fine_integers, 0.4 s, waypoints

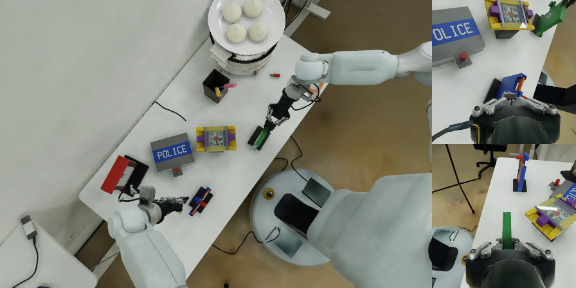R 409 -141 139, -4 71 -70, 100 6 1, 18. L 498 256 179, -25 -44 -87, -81 -40 43, 0. Camera 434 161 1176, 10 -13 -99, -80 -60 0
40904,-14086,13857,-16954,-18076,-7122,1816,49849,25582,17876,22657,-13100,56,0

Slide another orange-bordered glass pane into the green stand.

40764,-14078,13386,-16979,-17991,-7091,4172,49850,25548,17829,22736,-13090,12,0
